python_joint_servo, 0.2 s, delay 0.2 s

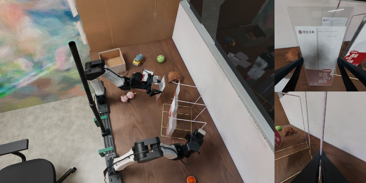R joints -4 126 72 42 -41 -7, 568 -175 149, 78 61 -16, 62 -79 -1, 3. L joints -11 85 31 42 4 -1, 416 168 193, 96 -22 -20, -22 -98 2, 82. Camera 101 -458 1240, 13 51 -85, 97 -24 0
right.servo_j([-0.065, 2.206, 1.253, 0.735, -0.723, -0.122])
right.gripper.move(0.003)
left.servo_j([-0.186, 1.478, 0.535, 0.739, 0.068, -0.019])
left.gripper.move(0.082)

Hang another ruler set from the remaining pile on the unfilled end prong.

right.gripper.move(0.000)
left.servo_j([-0.208, 1.551, 0.540, 0.957, 0.159, -0.011])
left.gripper.move(0.071)
